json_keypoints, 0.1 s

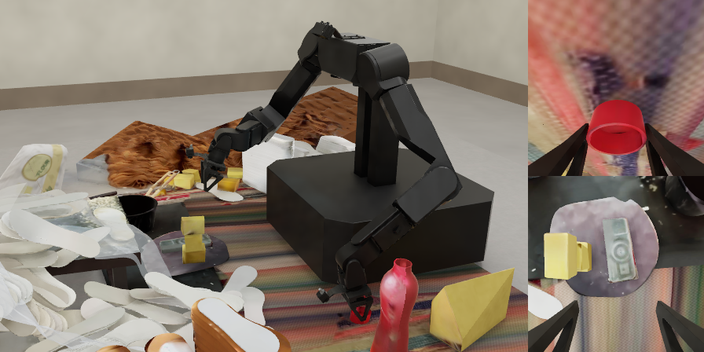R 436 -172 236, 39 -5 -92, -15 -99 -1, 76. L 156 409 25, -22 3 -97, -14 -99 0, 53. Camera 909 1684 962, -32 -88 -34, -94 35 0
{"right": {"points": [389.0, -166.0, 346.7, 442.8, -124.5, 236.9, 428.5, -219.0, 235.7]}, "left": {"points": [182.8, 405.3, 141.7, 151.1, 372.6, 24.8, 161.2, 445.4, 24.8]}}

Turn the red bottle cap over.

{"right": {"points": [389.1, -165.9, 346.8, 442.9, -123.7, 236.9, 428.3, -219.6, 235.7]}, "left": {"points": [180.0, 406.4, 149.9, 153.8, 379.0, 31.8, 162.3, 441.1, 32.2]}}
